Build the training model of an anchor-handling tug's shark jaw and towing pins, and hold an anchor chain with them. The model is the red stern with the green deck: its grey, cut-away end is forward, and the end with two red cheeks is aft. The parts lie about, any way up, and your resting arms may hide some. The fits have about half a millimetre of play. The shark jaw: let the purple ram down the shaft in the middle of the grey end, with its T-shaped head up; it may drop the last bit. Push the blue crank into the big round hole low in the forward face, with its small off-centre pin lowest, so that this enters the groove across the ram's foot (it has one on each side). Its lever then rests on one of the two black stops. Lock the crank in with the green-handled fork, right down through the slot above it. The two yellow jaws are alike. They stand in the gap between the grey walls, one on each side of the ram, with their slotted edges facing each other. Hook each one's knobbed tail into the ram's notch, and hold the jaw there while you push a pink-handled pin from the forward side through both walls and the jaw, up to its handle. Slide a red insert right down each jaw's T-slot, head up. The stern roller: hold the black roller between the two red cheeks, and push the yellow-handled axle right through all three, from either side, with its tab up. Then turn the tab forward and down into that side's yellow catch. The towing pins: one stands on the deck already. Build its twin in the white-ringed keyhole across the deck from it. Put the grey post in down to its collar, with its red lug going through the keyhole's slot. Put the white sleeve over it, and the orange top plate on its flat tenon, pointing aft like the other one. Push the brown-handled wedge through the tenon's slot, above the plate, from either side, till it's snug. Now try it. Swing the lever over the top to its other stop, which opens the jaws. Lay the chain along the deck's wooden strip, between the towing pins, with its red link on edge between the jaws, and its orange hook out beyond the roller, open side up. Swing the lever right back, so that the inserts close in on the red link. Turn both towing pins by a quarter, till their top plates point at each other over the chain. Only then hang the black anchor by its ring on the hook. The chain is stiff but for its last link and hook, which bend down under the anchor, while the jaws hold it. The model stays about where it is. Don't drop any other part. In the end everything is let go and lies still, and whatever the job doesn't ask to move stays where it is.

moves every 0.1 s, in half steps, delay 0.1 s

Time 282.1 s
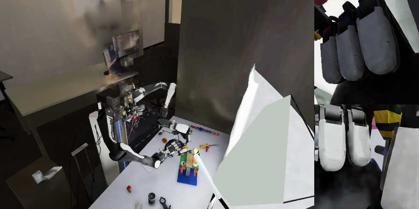C532 R545726475597502476476499403014 L548738496508561421594468485014

R511510496501504506490
R511510496501504506490
R511510496501504506490
R511510496501504506490
R511510496501504506490
R505510495499504506490
R499512496498504508490
R495510497498504508490
R490508498
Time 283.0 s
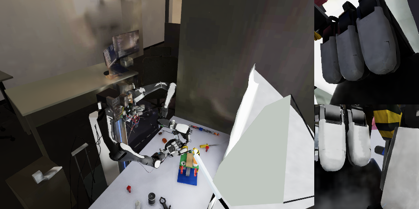C532 R545726475597503475475499403014 L548738496508561421594468485014

R490504498
R488500499
R494490501
R498480500
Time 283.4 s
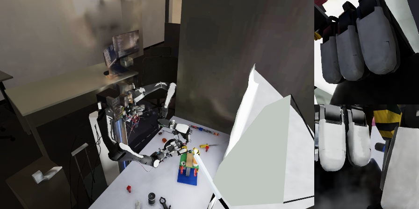C532 R544727475596505474474498404014 L548738496508561421594469485014

R498474498
R500470498
R500472498
R500474498
